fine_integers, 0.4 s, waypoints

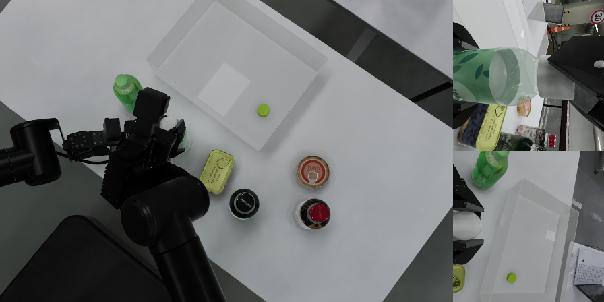R 504 11 185, 62 18 -77, 27 -96 0, 37. L 506 6 59, 68 -69 -26, -71 -70 0, 58. Camera 409 -205 1027, 14 11 -98, 61 -80 0
50437,1132,18489,-28364,-3931,-10333,3678,50584,592,5926,20036,-8374,15406,5778

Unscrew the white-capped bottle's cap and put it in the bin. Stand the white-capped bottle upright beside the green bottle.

50335,1045,18589,-26611,-8010,-9674,0,50582,589,5926,20035,-8386,15409,1703
